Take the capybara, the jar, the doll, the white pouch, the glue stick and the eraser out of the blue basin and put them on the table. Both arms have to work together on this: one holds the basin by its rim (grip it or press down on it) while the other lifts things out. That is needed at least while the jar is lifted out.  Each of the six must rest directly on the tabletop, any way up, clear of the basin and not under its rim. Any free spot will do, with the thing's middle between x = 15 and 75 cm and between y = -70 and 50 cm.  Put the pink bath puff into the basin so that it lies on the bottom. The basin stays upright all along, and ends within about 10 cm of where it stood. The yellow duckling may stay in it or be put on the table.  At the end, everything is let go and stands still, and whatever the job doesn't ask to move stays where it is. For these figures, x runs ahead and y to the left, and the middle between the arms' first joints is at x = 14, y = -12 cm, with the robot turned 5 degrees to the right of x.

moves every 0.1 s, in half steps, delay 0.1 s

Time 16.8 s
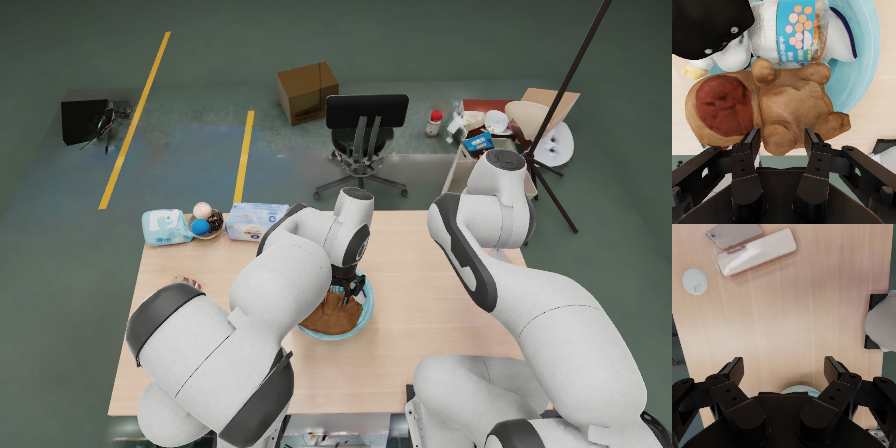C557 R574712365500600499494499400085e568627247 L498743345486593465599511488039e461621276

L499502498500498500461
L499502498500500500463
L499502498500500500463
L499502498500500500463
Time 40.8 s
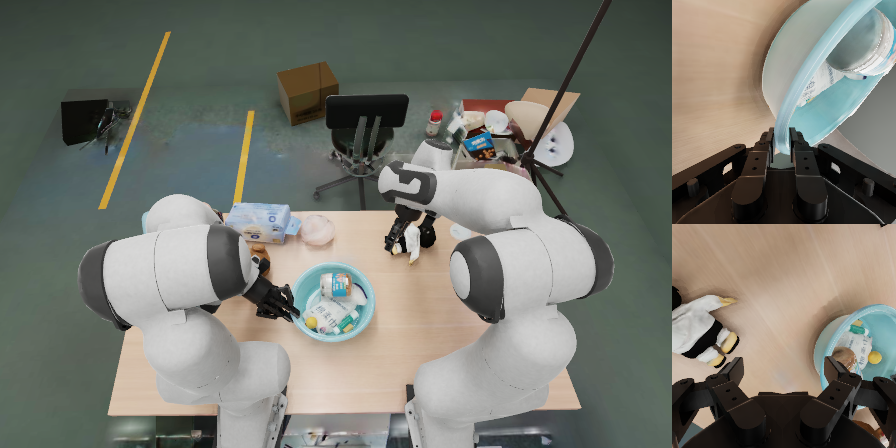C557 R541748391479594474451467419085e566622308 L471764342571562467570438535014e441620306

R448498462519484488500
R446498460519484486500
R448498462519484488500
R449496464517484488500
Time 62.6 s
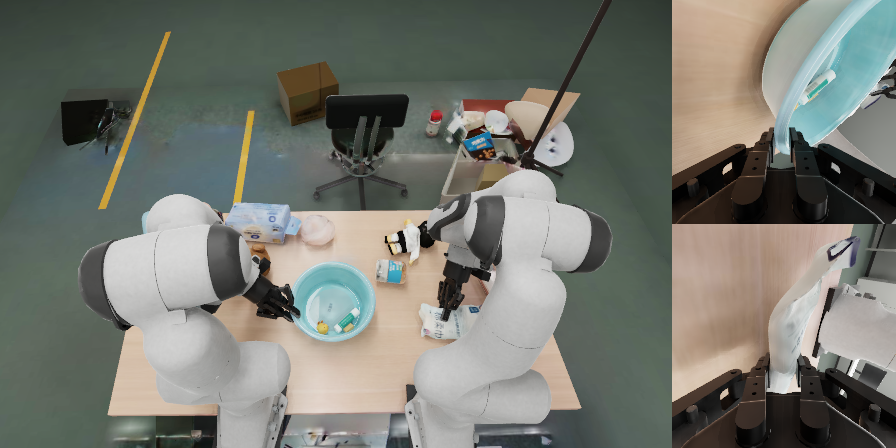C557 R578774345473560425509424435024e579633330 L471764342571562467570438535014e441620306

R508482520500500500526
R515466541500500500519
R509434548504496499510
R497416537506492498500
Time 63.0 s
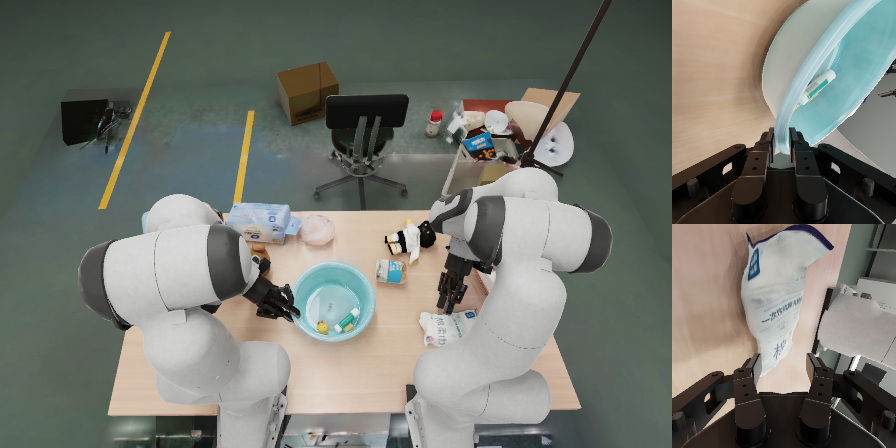C557 R579769351473561426510425435049e579632328 L471764342571562467570438535014e441620306

R466408506512484498500
R448412489516482497500
R440440481518482497485
R443460486518484497485
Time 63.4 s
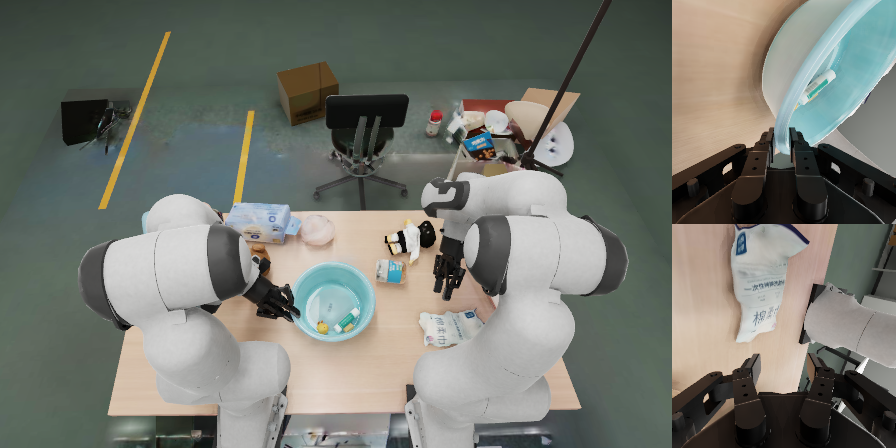C557 R570749352483569430518432429047e573624313 L471764342571562467570438535014e441620306

R440488496516484497488
R436500497516482497500
R430506499518482497500
R432508498518484497500
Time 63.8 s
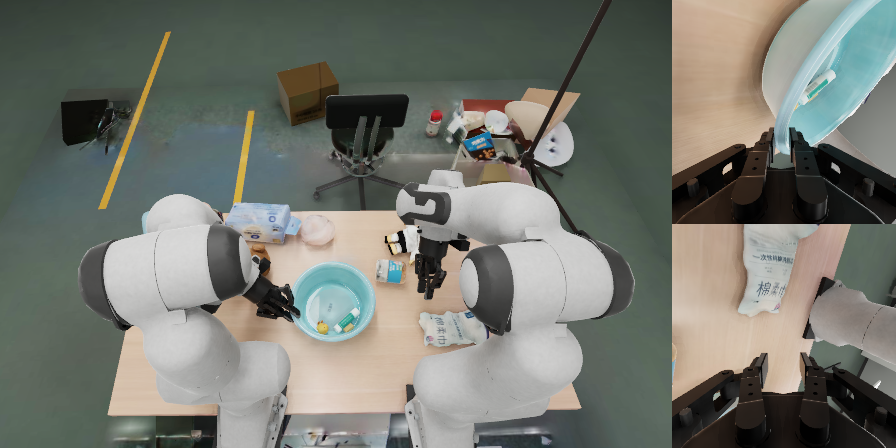C557 R557748352493578437527441424035e568620302 L471764342571562467570438535014e441620306

R434510497516486497500
R435512499516486497500
R434512502516484497500
R433510500516484497500
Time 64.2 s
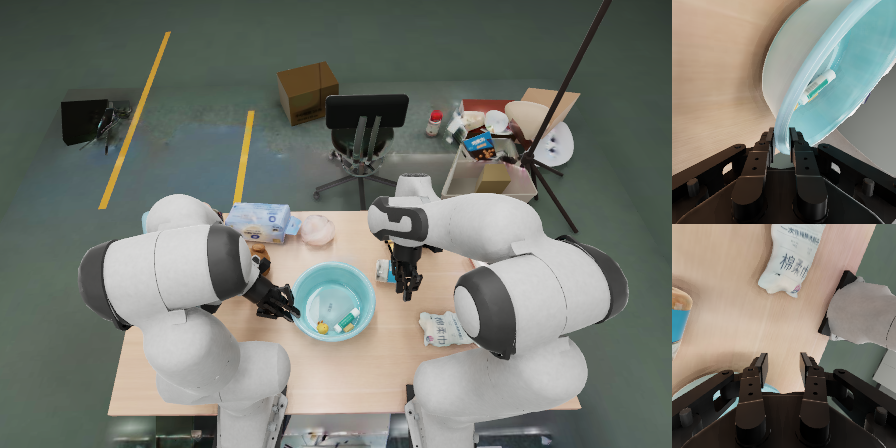C557 R544750352501584445534448421035e565620297 L471764342571562467570438535014e441620306

R433510500516484497500
R435510501516484497500
R435510499516484497500
R435510501518484497500
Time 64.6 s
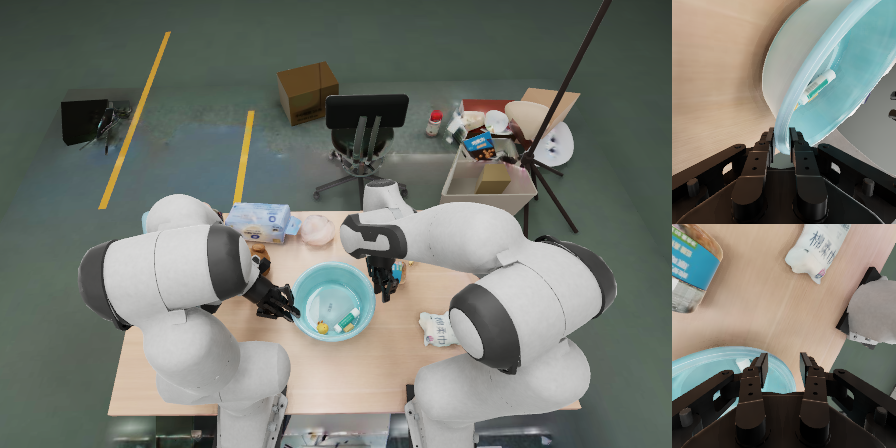C557 R530752352508589455543457421035e562620295 L471764342571562467570438535014e441620306

R435510501518484497500
R435512501516484497500
R436516503516484497500
R439518504518484497500
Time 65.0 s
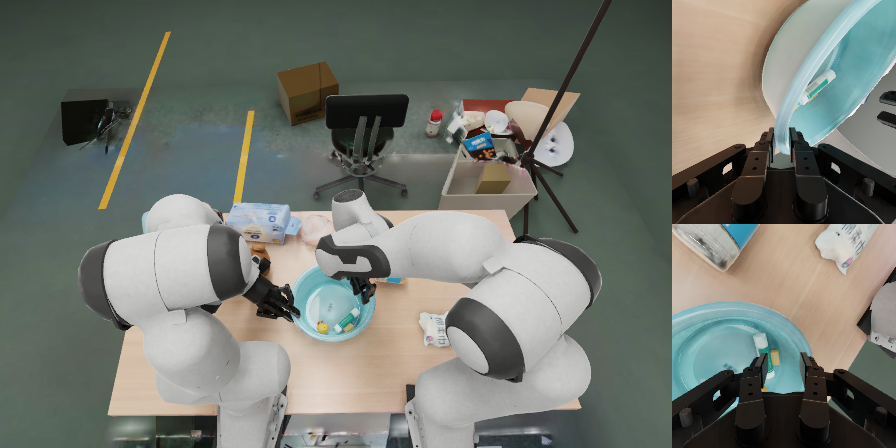C557 R514754352515594470554467423035e559620295 L471764342571562467570438535014e441620306

R465512501512490498500
R486524496504496499500
R501536497502498499500
R495544497
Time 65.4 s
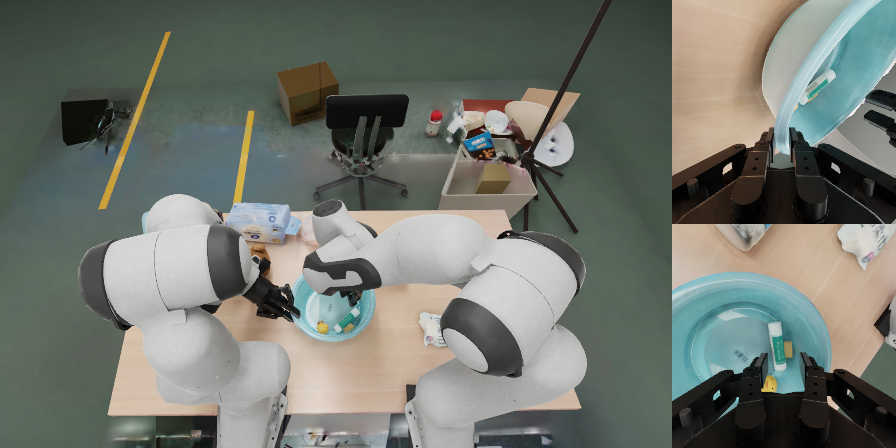C557 R509759351517595475557470424035e557621297 L471764342571562467570438535014e441620306

R494528495
R499514498
R504514499
R505518496
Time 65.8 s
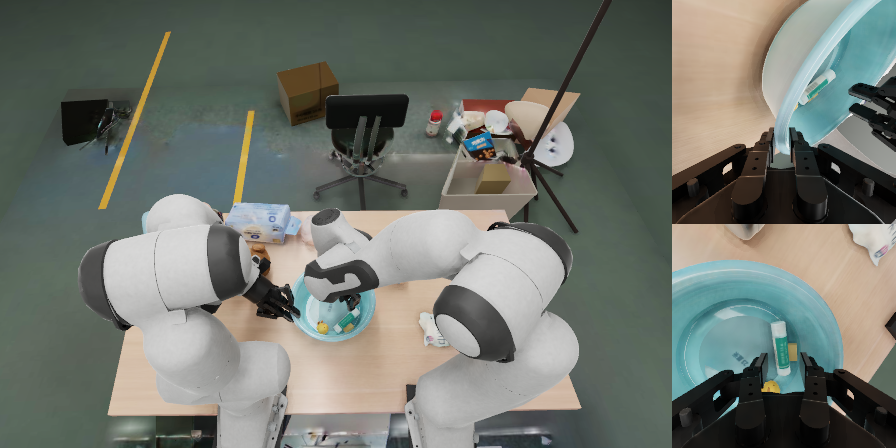C557 R508764350518595476558470424035e555622302 L471764342571562467570438535014e441620306

R504518499
R504514501
R504514499
R506516498
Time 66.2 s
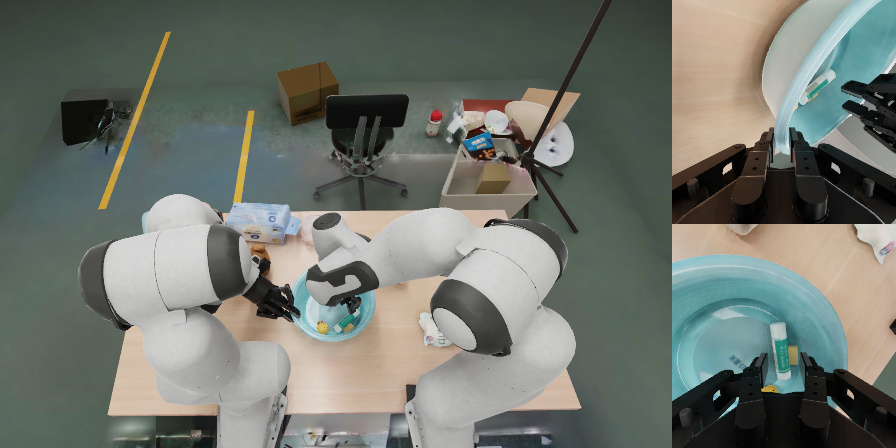C557 R509767349518595476558470424035e555622304 L471764342571562467570438535014e441620306

R502510499
R501504502
hold
hold
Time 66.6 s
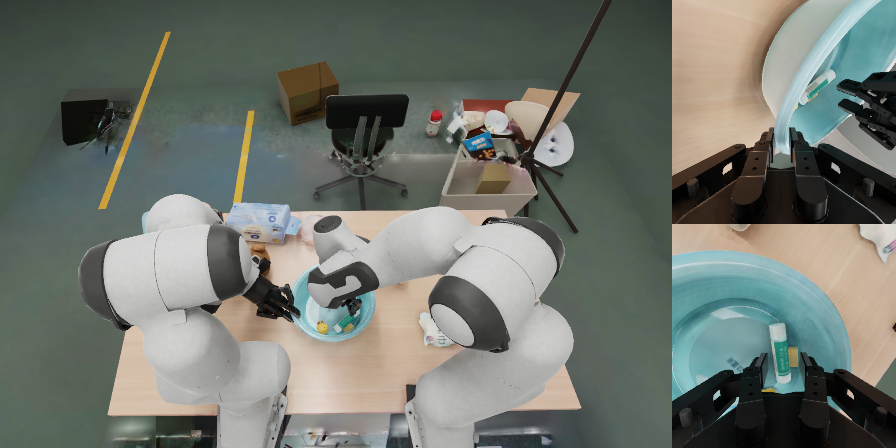C557 R509768349517595476558470424035e554623305 L471764342571562467570438535014e441620306

hold
hold
R506518505500490500500
R511536507500480500500
R508532504500488500500
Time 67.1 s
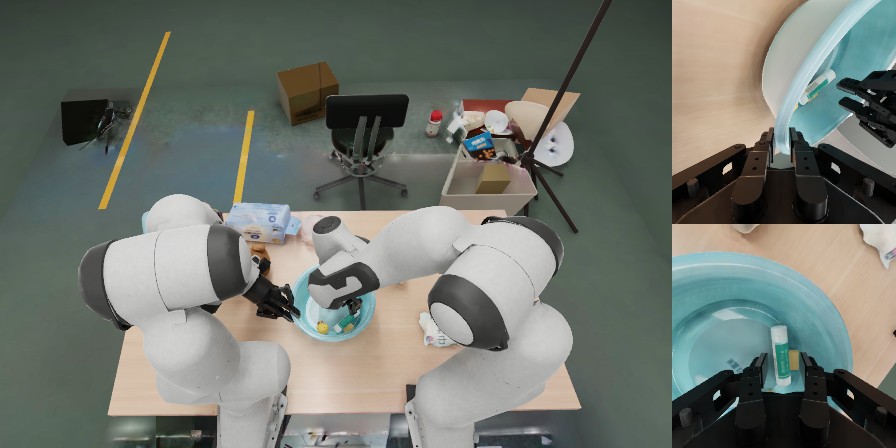C557 R510772350520595477563470428035e554623306 L471764342571562467570438535014e441620306

R507526502501496502500
R506518500503496501500
R508526498500494500500
R506524498
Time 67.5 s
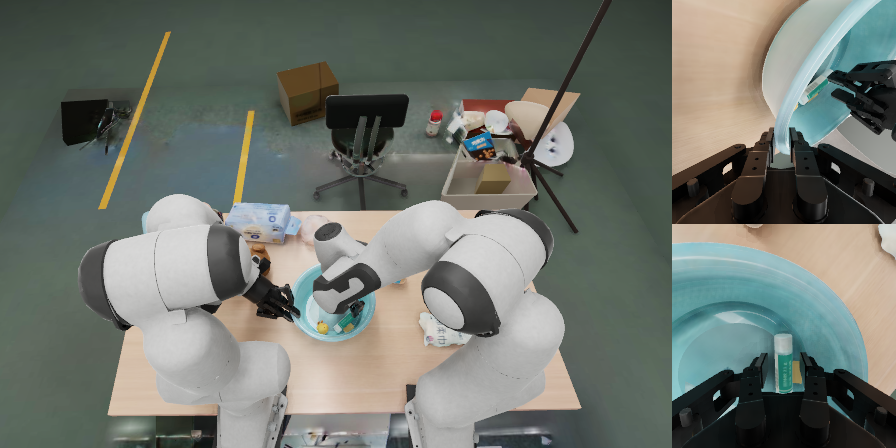C557 R512777350520596478566471431035e553625311 L471764342571562467570438535014e441620306

R501516502
R502512499
R503514495
R503516495
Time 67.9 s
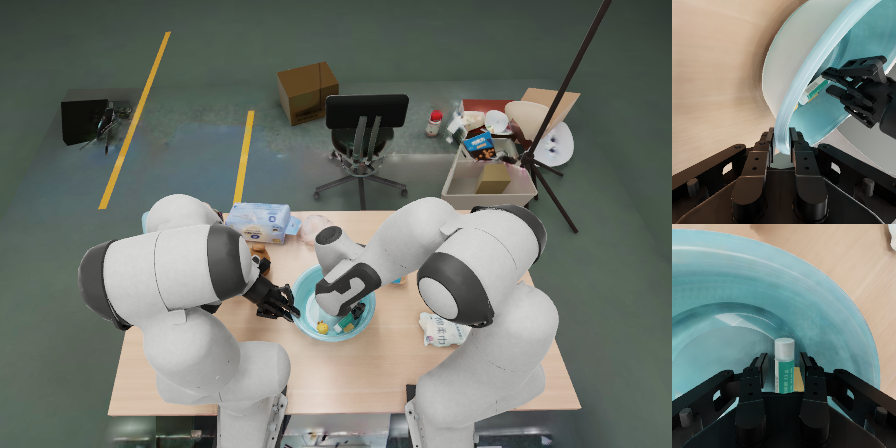C557 R512780349520595478566470431035e552626314 L471764342571562467570438535014e441620306

R501516497
R502510499
R500504500502500499465
R500500500502500499465
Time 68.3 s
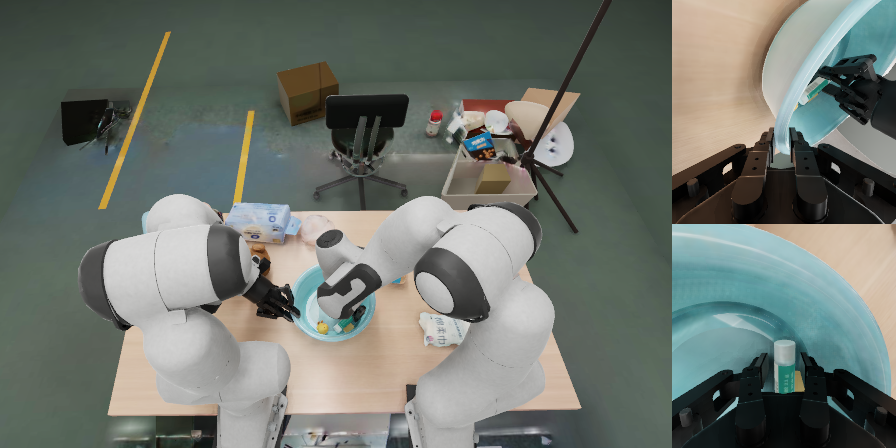C557 R512782349520596478566471431032e552627316 L471764342571562467570438535014e441620306

R502500499500500500468
R502500499500500500477
R502500499500500500478
R501500497500500500478
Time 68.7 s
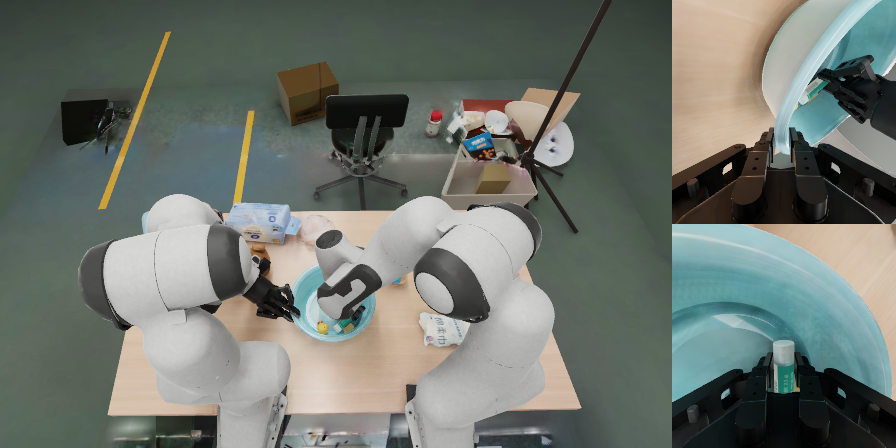C557 R512782349520596479566471431022e552626314 L471764342571562467570438535014e441620306

R495470506500500500478
R489438512
R485398513
R486386509
R507398508
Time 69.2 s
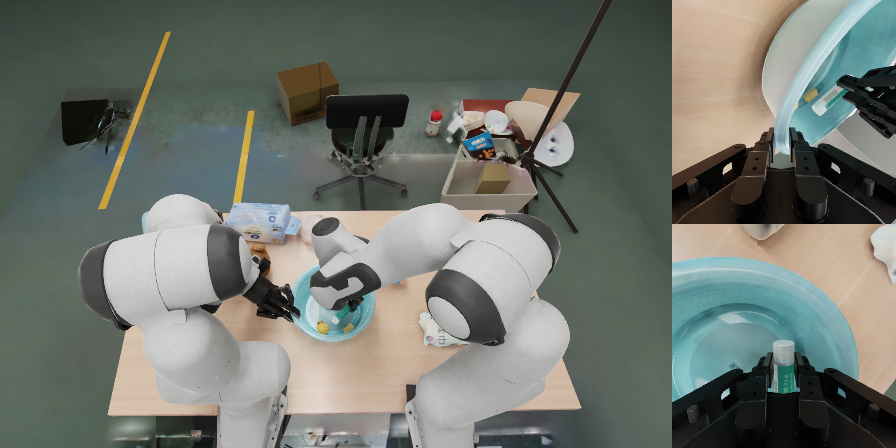C557 R510764352520596480566471430022e555622303 L471764342571562467570438535014e441620306

R524414511498502501490
R550452512496510501490
R560478513499514503490
R567500513499514503490
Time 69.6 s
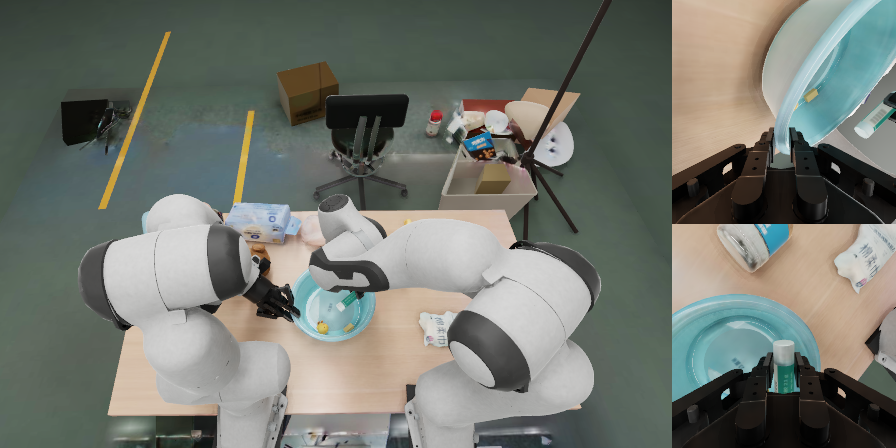C557 R518752355519596477561471427022e560619290 L471764342571562467570438535014e441620306

R567502513501514502490
R564500511500514500490
R565502513500512500490
R565502515500512500490
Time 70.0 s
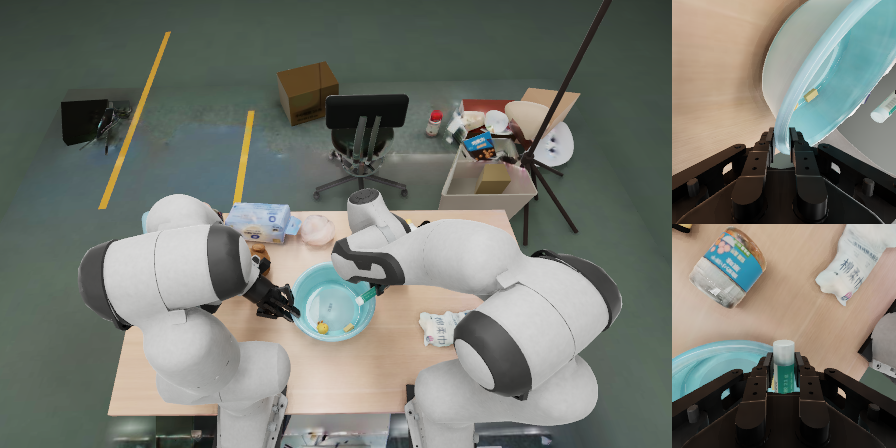C557 R532753358516596476553471420022e562619288 L471764342571562467570438535014e441620306

R565502515500512500490
R567502515500512500490
R567502513501512502490
R567502515501512502490
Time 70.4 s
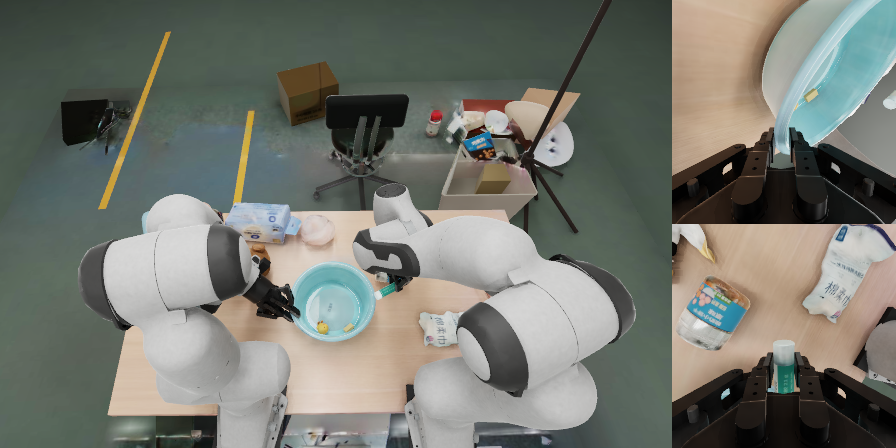C557 R546753361514596474545471415022e564619288 L471764342571562467570438536014e441620306

R567502515500512500490
R565502515500512500490
R565502513500514500490
R565506515500514500490
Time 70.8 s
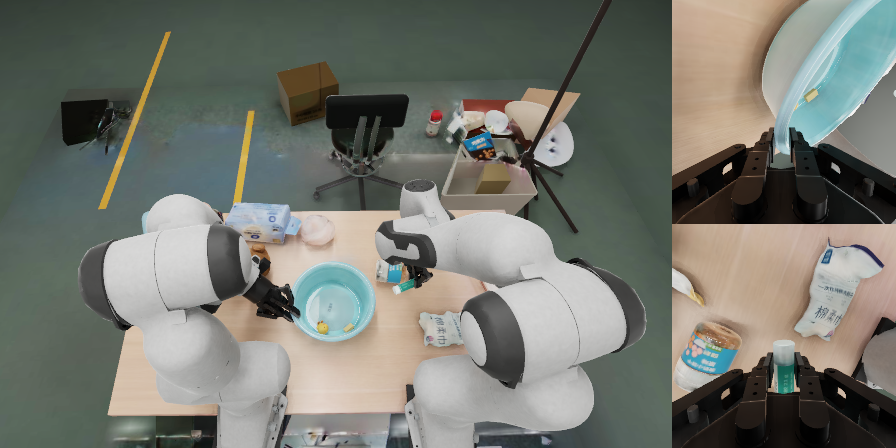C557 R560753364511596473535471411022e566619289 L471764342571562467570438536014e441620306

R565508515500512500490
R557524516500514500490
R550538514500514500490
R530558508500510500490
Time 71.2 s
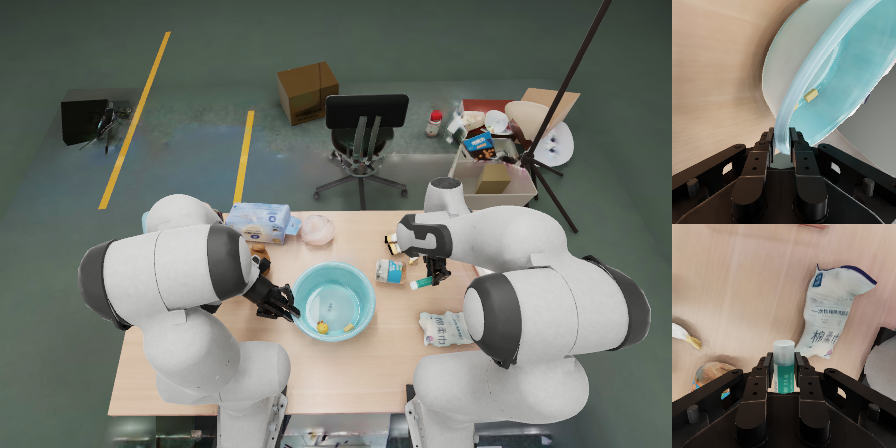C557 R572758367508596472526471408022e568619295 L471764342571562467570438536014e441620306

R514566506500508500490
R503566501500508500490
R501556502500506500490
R501542502
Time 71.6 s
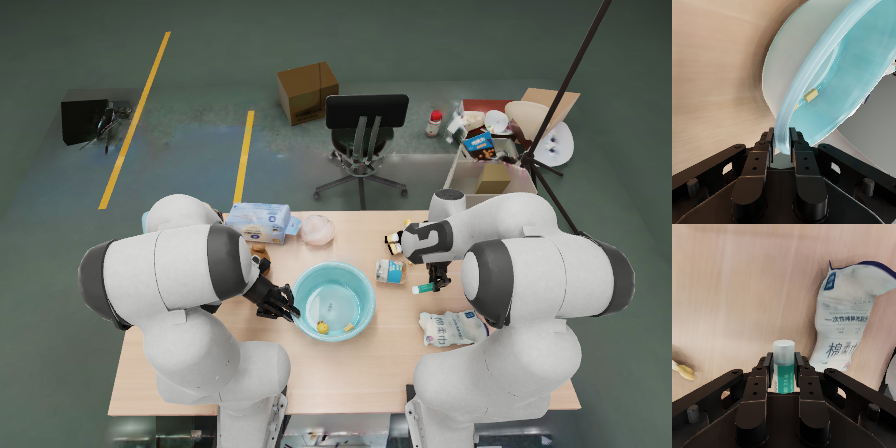C557 R574770367506595471521470407022e570621306 L471764342571562467570438536014e441620306

R501530504502502499490
R501526502
R500524500500502500490
R500520500
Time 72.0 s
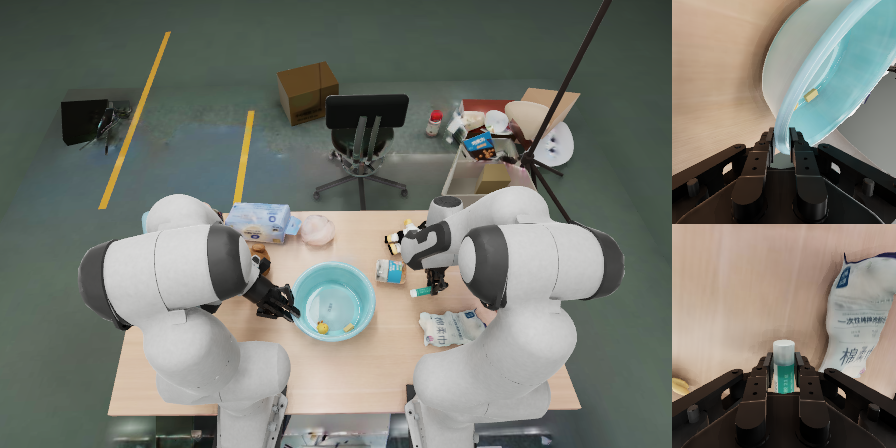C557 R574777367506596471519471406022e571624313 L471764342571562467570438536014e441620306

R501514502
R503512501
R500514500
R501516502
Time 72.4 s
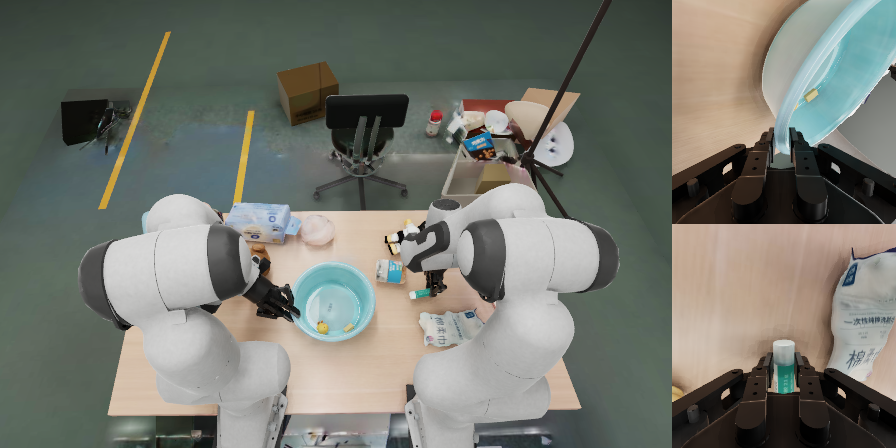C557 R574780367506596471519471406022e571625316 L471764342571562467570438536014e441620306

R501514502
R501508502
hold
hold
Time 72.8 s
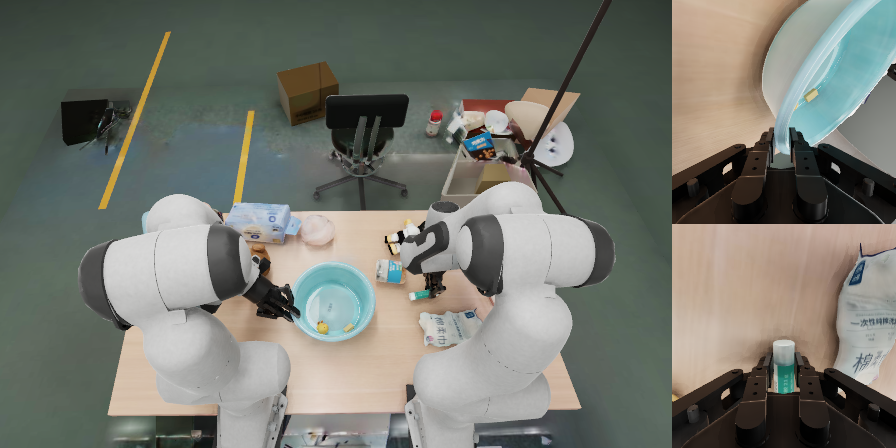C557 R574782367506596471519471406022e572626318 L471764342571562467570438536014e441620306

hold
R500500500500500500520
R500498500500500500520
R501466502500500500520
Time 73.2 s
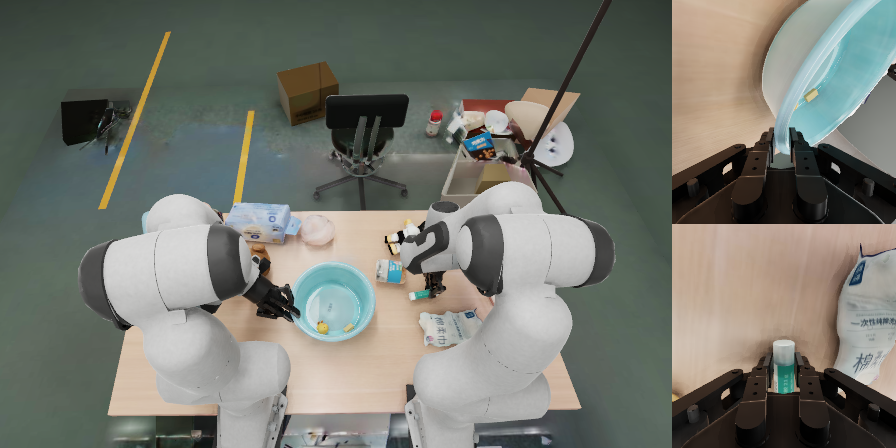C557 R574782368506596471519471406029e571625315 L471764342571562467570438536014e441620306

R499432504500500500513
R493394504500500500505
R487384500
R470408491500506500500
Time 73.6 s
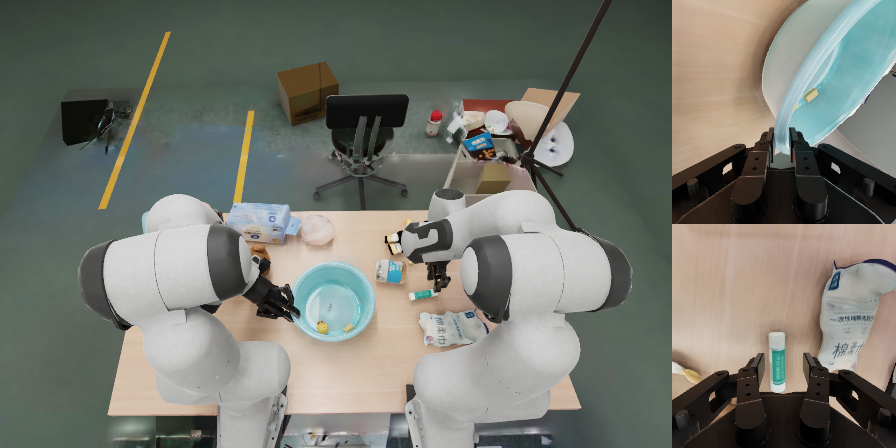C557 R574766369506596472519471406042e570621305 L471764342571562467570438536014e441620306

R455432485502514499500
R440468477505522496500
R435484474506528494500
R435496472508526493500
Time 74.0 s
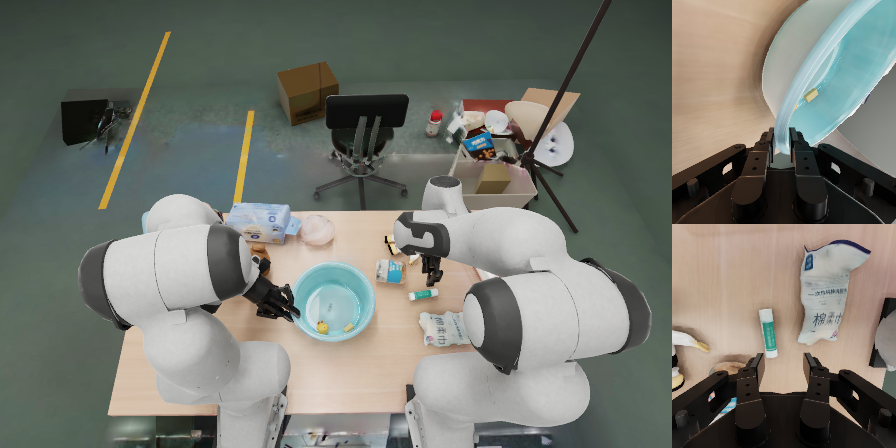C557 R563753365505596474503474404042e567619289 L471764342571562467570438536014e441620306

R433502475508524493500
R435504472506524494500
R435504472506524494500
R435502474507524496500
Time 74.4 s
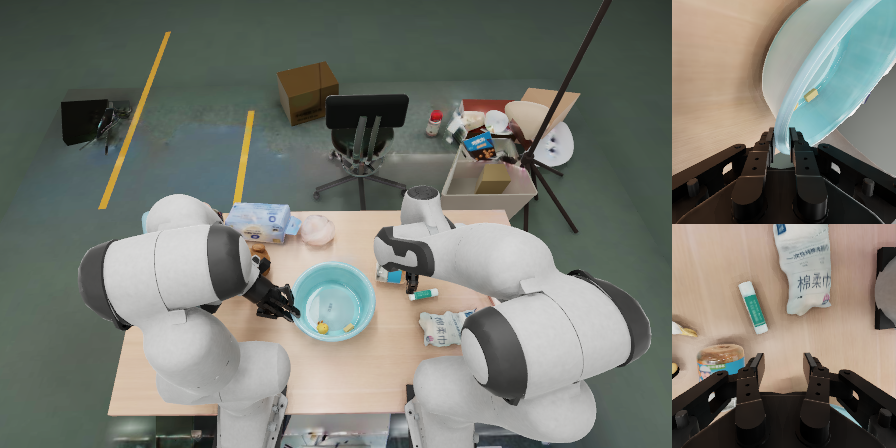C557 R549754360506597478484479404042e564619282 L471764342571562467570438536014e441620306

R435502474507524496500
R435502472506526494500
R435502474508524493500
R435502472508524493500
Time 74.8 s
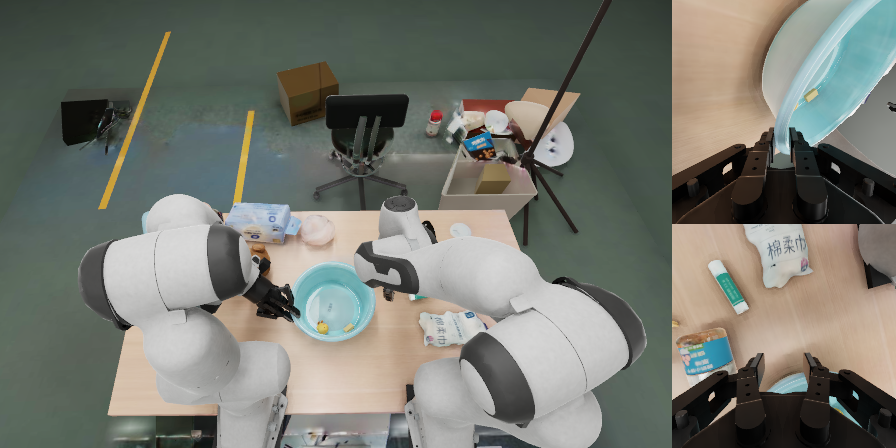C557 R535754355507598482466485407042e563619278 L471764342571562467570438536014e441620306

R437502473506524494500
R435502474506524494500
R434502477506524494500
R433504475506524494500
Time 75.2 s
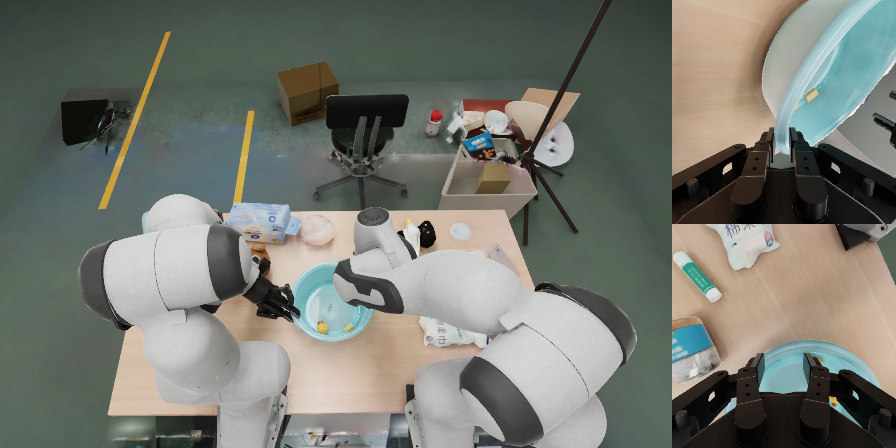C557 R524754350508599486451492413042e561619276 L471764342571562467570438536014e441620306

R433506475506526494500
R438512475506526494500
R442518474506526494500
R466514485503516497500
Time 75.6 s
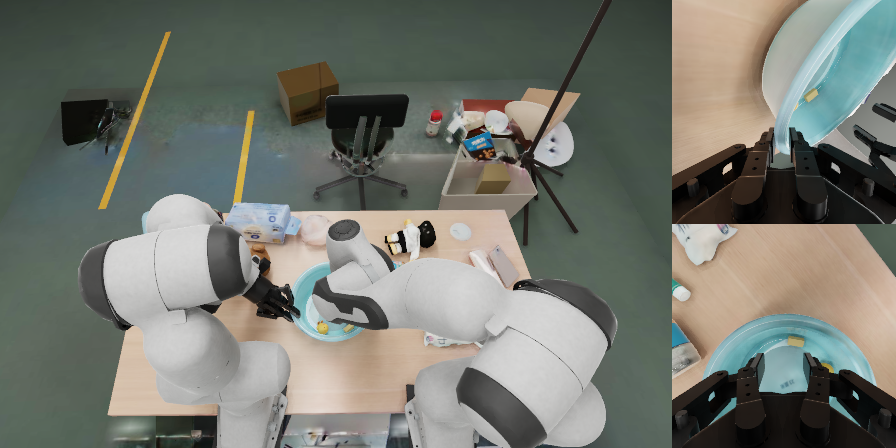C557 R509757344511599489433499426042e558620278 L471764342571562467570438536014e441620306

R487526493
R501536497
R498544494
R496530495
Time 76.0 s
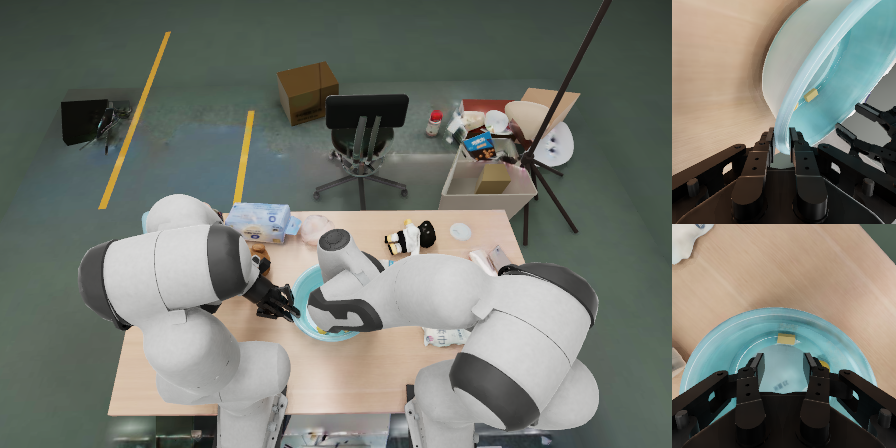C557 R507763342511599489431499427042e556620283 L471764342571562467570438536014e441620306

R500518500
R502518499
R504520499
R504518499
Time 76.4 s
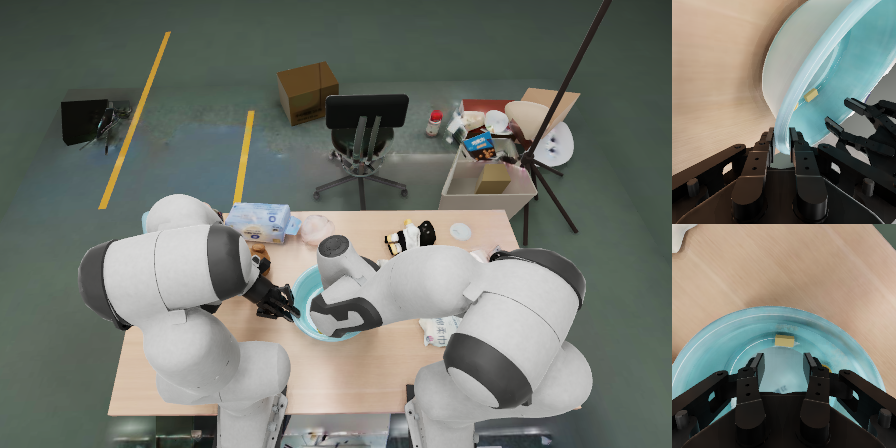C557 R507766342511599489431500427042e555620288 L471764342571562467570438536014e441620306

R502514499
R501516497
R501516497
R502510499
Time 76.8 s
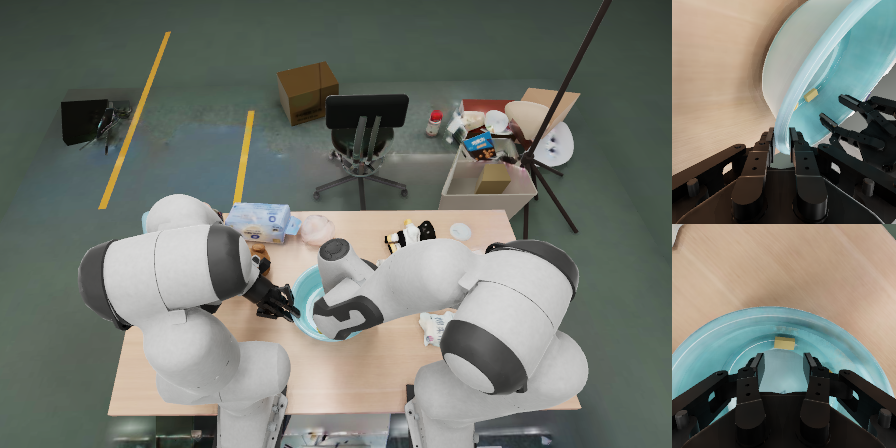C557 R507769342511599489431500427042e555620292 L471764342571562467570438536014e441620306

hold
hold
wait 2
R503520497502508499500
R505536494502514499500
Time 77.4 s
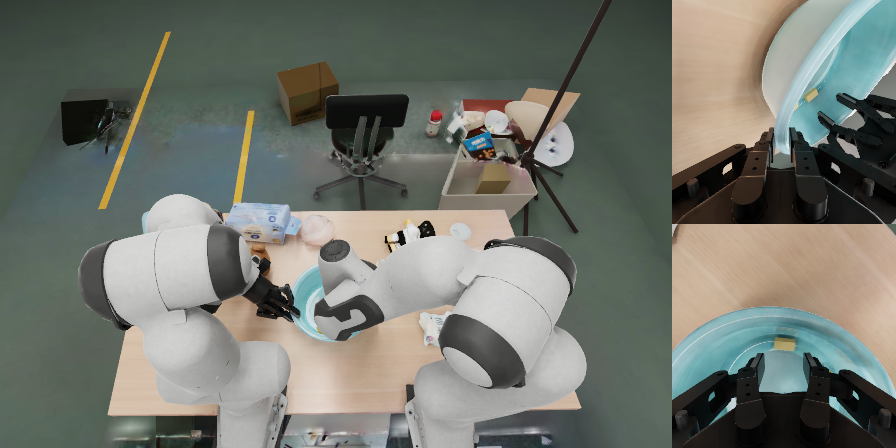C557 R508771342511599489429500429042e555621296 L471764342571562467570438536014e441620306

R504546492500514500500
R501528497498510501500
R501516502
R500514500
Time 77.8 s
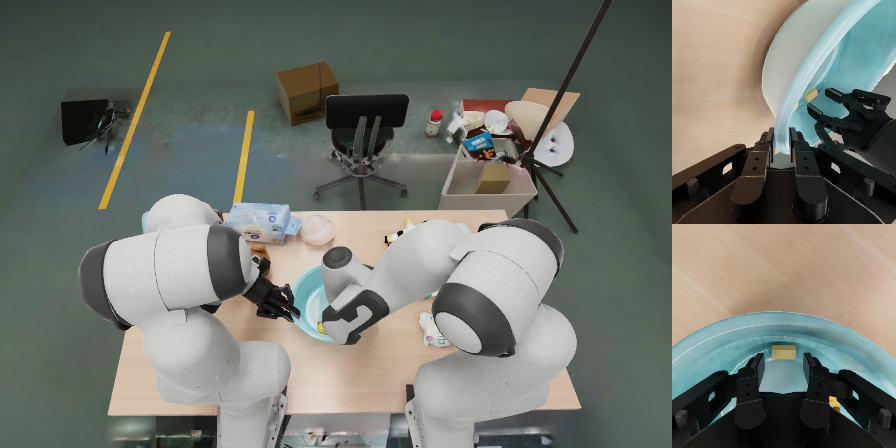C557 R508777341510599488425500434042e554622304 L471764342571562467570438536014e441620306

R501520496
R501520497
R502516499
R501514497
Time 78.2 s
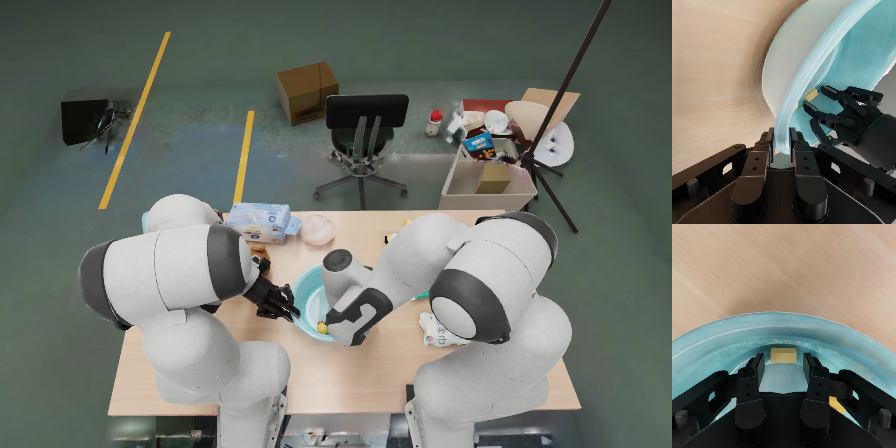C557 R509780340510599488425500434042e554624308 L471764342571562467570438536014e441620306

R501516497
R500510500
R501506497500500500460
R501504496500500500460
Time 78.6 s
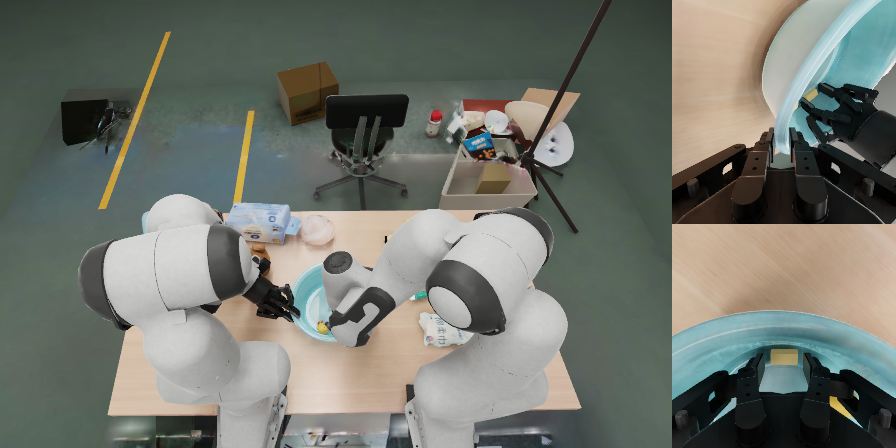C557 R509782340510599489425500434041e554625311 L471764342571562467570438535014e441620306

R503504495500500500461
R505504496500500500470
R506504498500500500472
R505504496497500499472
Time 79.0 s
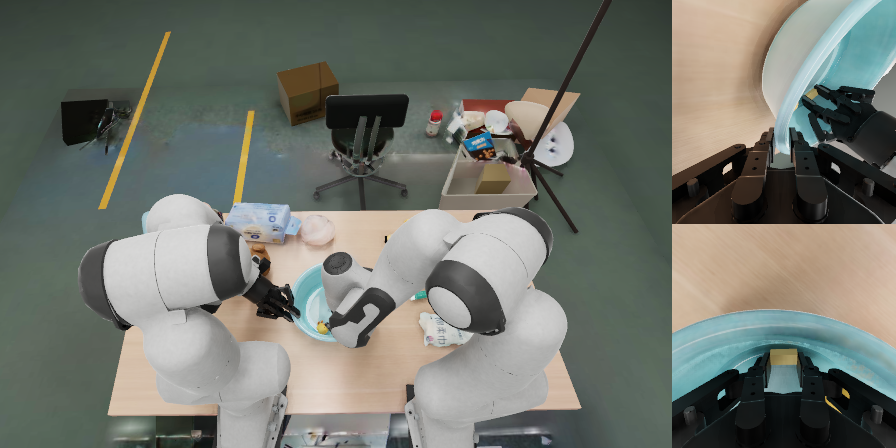C557 R508782340510599489425500434028e554625311 L471764342571562467570438535014e441620306

R505504496497500499472
R505504496
R505504496
R505504496
